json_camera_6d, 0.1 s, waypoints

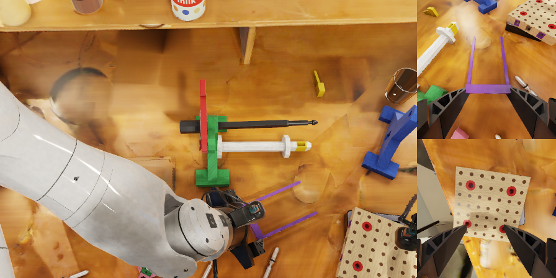R 371 220 687, -6 43 90, 25 -87 43, 74. L 81 167 748, 47 11 88, 42 84 -33, 75. Camera 784, 0 -42 -91
{"right": {"position": [0.371, 0.220, 0.687], "rotation": [-0.967, -0.247, 0.059, 0.248, -0.866, 0.434], "gripper": 0.074}, "left": {"position": [0.081, 0.167, 0.748], "rotation": [0.778, -0.523, -0.347, 0.420, 0.845, -0.332], "gripper": 0.075}}

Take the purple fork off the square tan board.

{"right": {"position": [0.369, 0.220, 0.687], "rotation": [-0.932, -0.325, 0.161, 0.363, -0.844, 0.395], "gripper": 0.075}, "left": {"position": [0.082, 0.169, 0.747], "rotation": [0.771, -0.539, -0.339, 0.435, 0.835, -0.337], "gripper": 0.034}}
